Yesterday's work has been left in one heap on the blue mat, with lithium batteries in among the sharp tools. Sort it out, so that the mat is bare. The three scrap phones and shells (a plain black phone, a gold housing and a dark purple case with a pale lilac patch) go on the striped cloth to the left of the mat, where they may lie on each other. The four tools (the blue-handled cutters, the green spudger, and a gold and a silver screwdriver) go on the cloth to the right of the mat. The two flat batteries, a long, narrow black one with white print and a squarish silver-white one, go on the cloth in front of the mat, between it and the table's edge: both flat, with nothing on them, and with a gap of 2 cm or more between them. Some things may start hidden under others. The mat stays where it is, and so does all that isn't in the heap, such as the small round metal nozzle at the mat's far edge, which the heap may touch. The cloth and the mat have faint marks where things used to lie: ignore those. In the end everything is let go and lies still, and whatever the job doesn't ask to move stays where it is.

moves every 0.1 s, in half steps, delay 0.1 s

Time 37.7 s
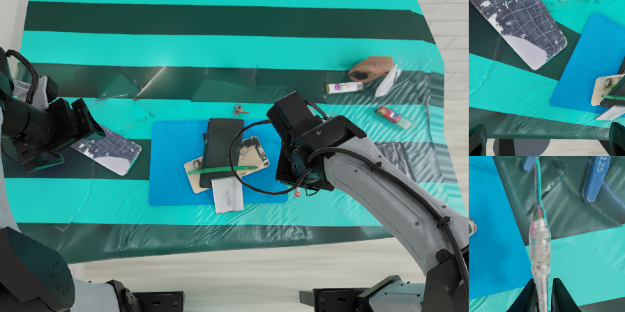C572 R534691301503599510597499476012 L433667310527596506588472538086

R551492518496494504490
R545500519496492504490
R546508525494492504490
R560514534492496505490
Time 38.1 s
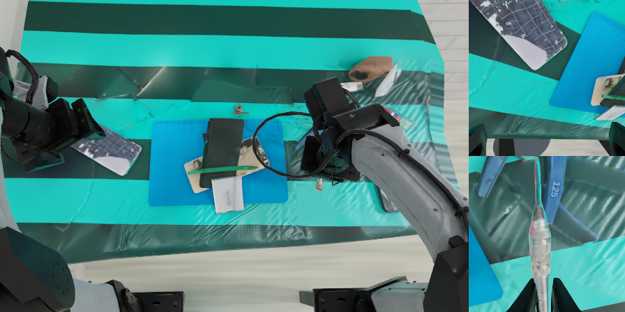C572 R545692304502600505597499475012 L433667310527596506588472538086

R544506529496496504490
R526512524500492506490
R517518521502492506490
R514526523502494504490
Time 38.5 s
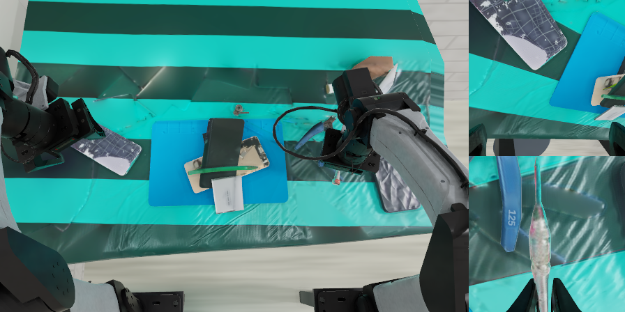C572 R554695306502600500596498474012 L433667310527596506588472538086

R517526521500498504490
R509518517
R503514514
R497512512506496502490
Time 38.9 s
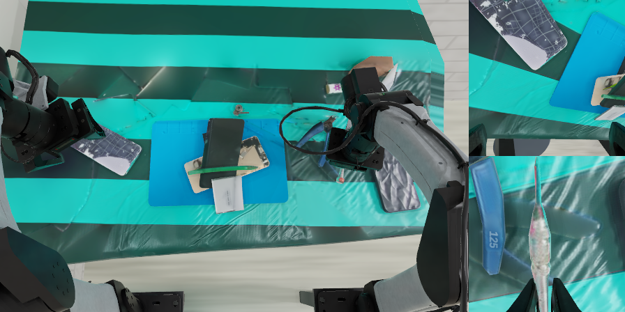C572 R557700308501600498597499475012 L433667310527596506588472538086

R495516510
R498520506
R498518502
R498516502
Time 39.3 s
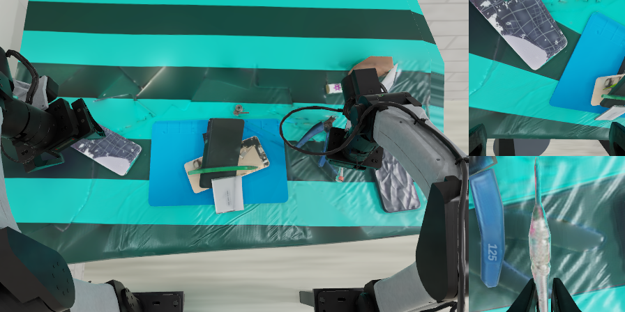C572 R557702310500600499597499476012 L433667310527596506588472538086

R496514502
R496510502
R496508502
R496504500
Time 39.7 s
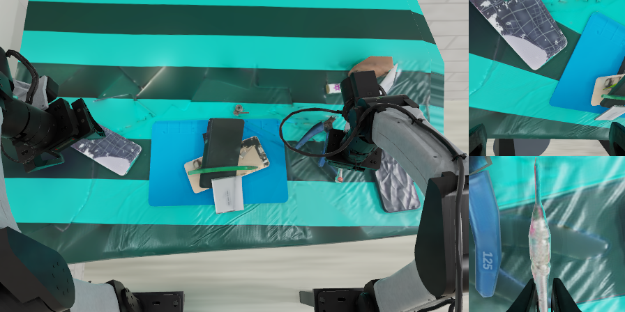C572 R557704310500600499597499476012 L433667310527596506588472538086

R496502500
R496502498
R496502498
R496502498
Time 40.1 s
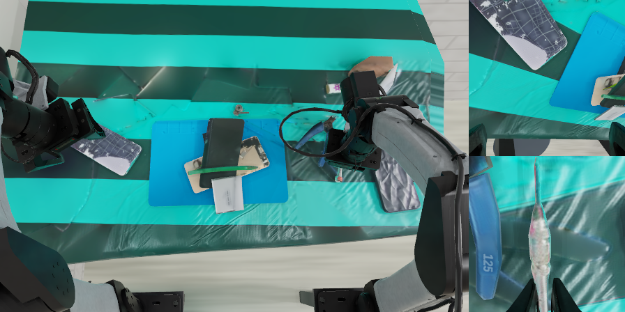C572 R557704310500600500597500476012 L433667310527596506588472538086

hold
hold
hold
hold
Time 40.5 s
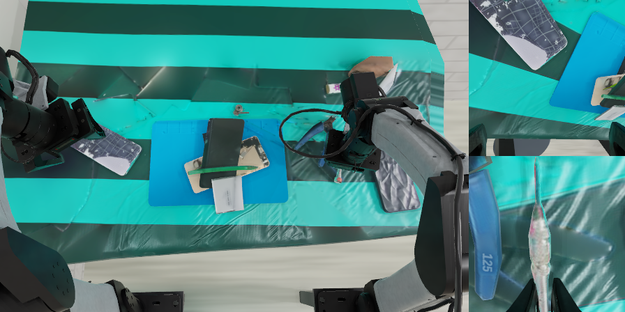C572 R557705310500600500597500476012 L433667310527596506588472538086

R498498500500500500514 L523506492504502504494
R500498500500500500514 L543514483507506509494
R500484500500500502512 L566518476513508513500
R500470500 L572510479521508517500
R500460502502500504500 L565508488525504520500
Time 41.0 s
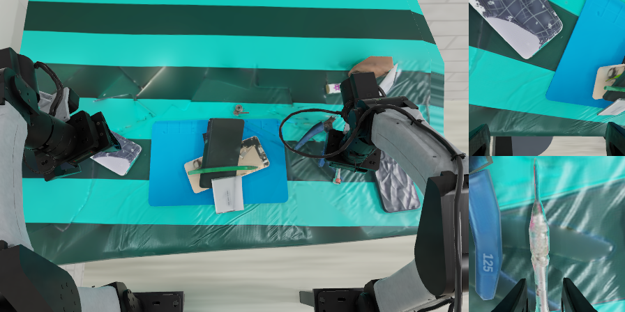C572 R557705309500600499597500476025 L441671305525597504591475534081

R498444506506500506500 L563512490525502520500
R495432510509500511500 L563516494525500520500
R494430506509500513500 L563516494525498518500
R492430503509500513500 L563514494525498518500
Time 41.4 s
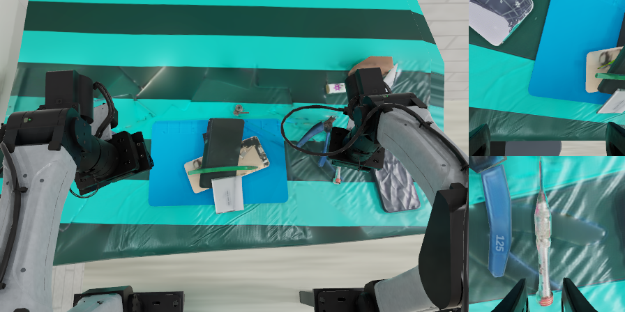C572 R557700309497600500597503477025 L453673300519598510594479526081

R490432501507500513500 L562514496527496518500
R490434501507498513500 L562514496527496518500
R488432501507498515500 L562514498527496518500
R488430499507498515500 L564514498527494516500
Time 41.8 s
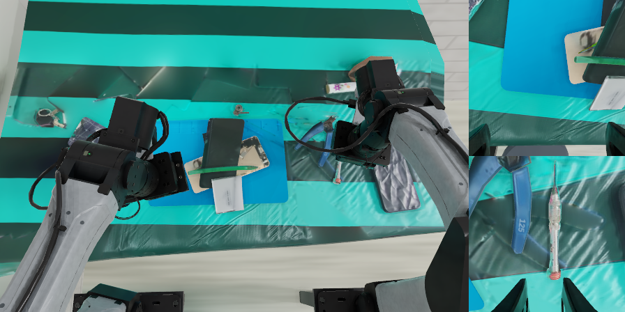C572 R555691310491600504597509477025 L466677295512598516597485518081

R486430499507500515500 L562512500529494516500
R484430499507500515500 L564514498529492514500
R484430499507500515500 L564512498529492514500
R486432499507500515500 L564514500529492514500
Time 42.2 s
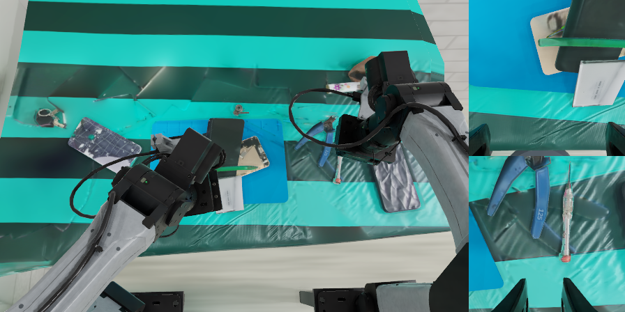C572 R553682309484598507596517478025 L480681289504597525599493510081

R488438499507500515500 L558516502525492514500
R490446497507500513500 L548514505525490512500
R490456497505498510500 L537508509523490510500
R492460499505498508500 L533500510522492506500
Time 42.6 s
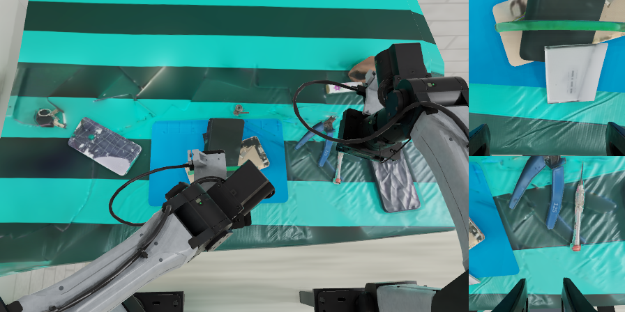C572 R551675309478597509595523479025 L491685286497595531600501507081

R494464504506500506500 L529496512520494503500
R496466506508500505500 L525490516518494501500
R498466506508500505500 L523490520516494499500
R498464506508500505500 L519494521514496497500
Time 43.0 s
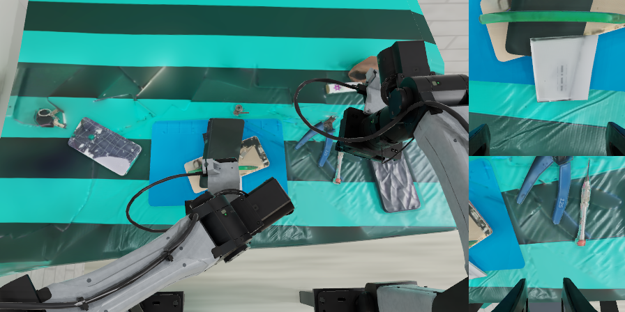C572 R550673308476597509595525480025 L494688284493593535600504508081

R496464506508500507500 L519498521514496499500
R496464506508500507500 L519500519514498499500
R496464504508500507500 L517504519512498501500
R498466506508500505500 L515498519512498499500
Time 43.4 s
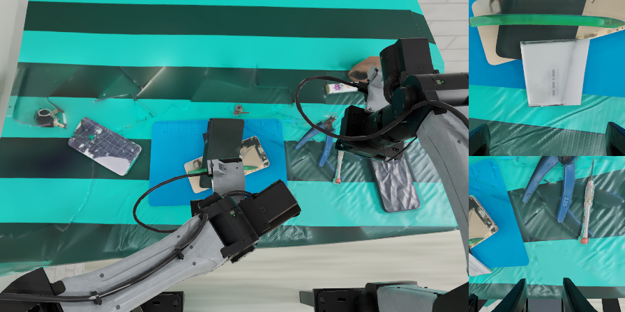C572 R549670308474596510594527480025 L496689285493592537600504509081

R500470506508500505500 L509494517510498499500
R500476506508502503500 L507492515510498499500
R500478506506502502500 L505490514510498499500
R500478506506502502500 L505490514508500499500
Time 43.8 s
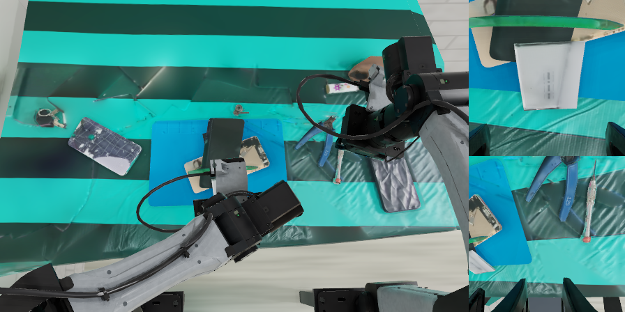C572 R549669308473596510594528480025 L497690286493592538599504509081

R500480506506502502500 L505492512508500499500
R502482506506502502500 L503492510508500499500
R502488502 L503494508
R500494502 L502494504
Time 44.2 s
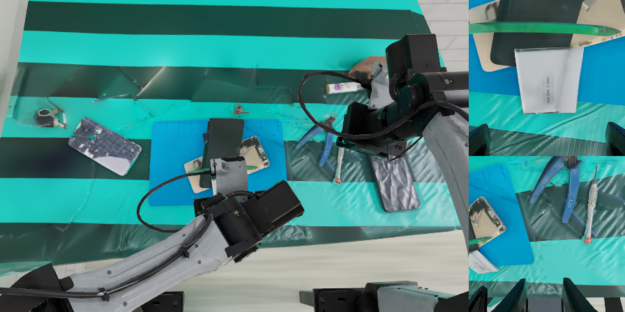C572 R549667309473595512594529481025 L497689287492591540599504510081

L500496502
hold
hold
hold
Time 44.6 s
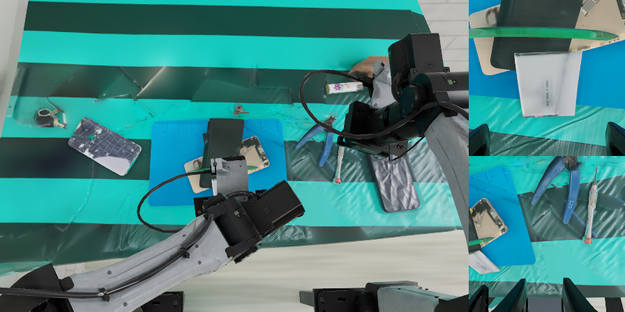C572 R549666309472595513593530480025 L497689287492590542599504510081

L503518518500500496500
L504538536502500494500
L499558540
L494572534
L496562522496504502500
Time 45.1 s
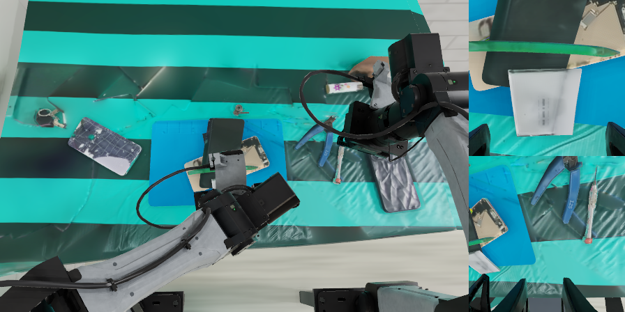C572 R549666309472595513593530480025 L497693292494590544599502511081

L501548516494504500500
L503536510494504500500
L498532502494504500500
L496528496492504501500
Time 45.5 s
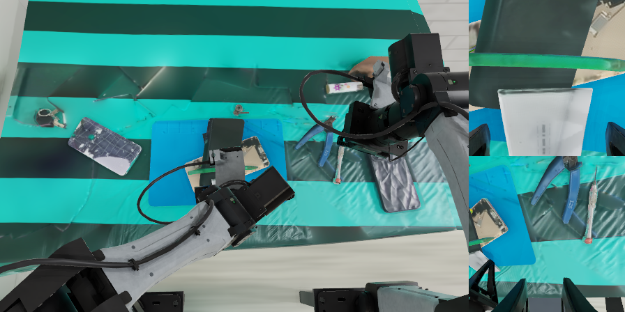C572 R549666309472595513593530480025 L497698295494589544599502510081

L495524492492502503500
L494520494492502503500
L494518494492500501500
L494516494494500502500
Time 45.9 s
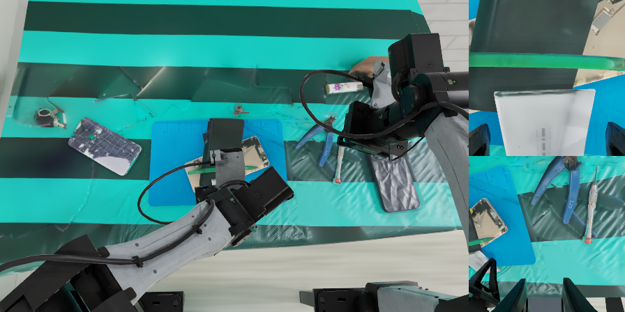C572 R549666309472595513593530480025 L497700295494590544599502510081

L494516494494500502500
L494516494494502502500
L496512494
L496508496496500500460
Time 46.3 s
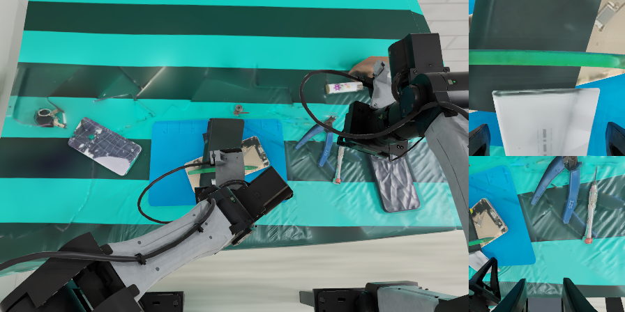C572 R549666309472595513593530480025 L497701295493590542599503510081

L500502498498500500460
L500502498500500500460
L500500500500500500460
L500500500500500500460
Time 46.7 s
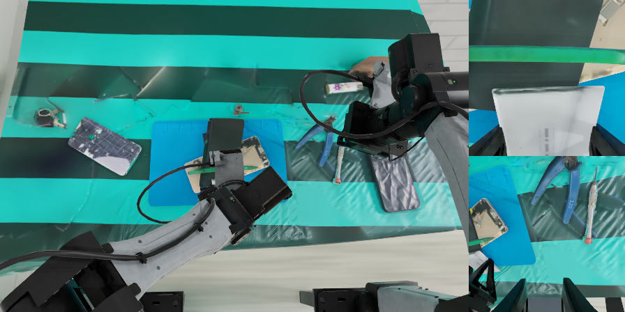C572 R549666309472595513593530480025 L497701294493591541600503509058

L498500500500500500460
L500482494
L501464490498500500490
L492434477486502499490
L484404469474504496490
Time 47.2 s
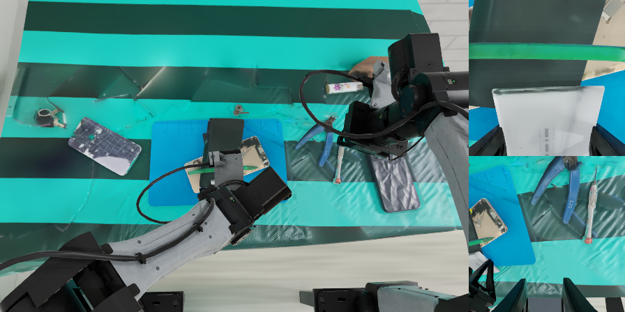C572 R549666309472595513593530480025 L496701293493591540599504509058

L465416459472506494490
L437448450470508496490
L414484434466510502490
L434498443472510504490
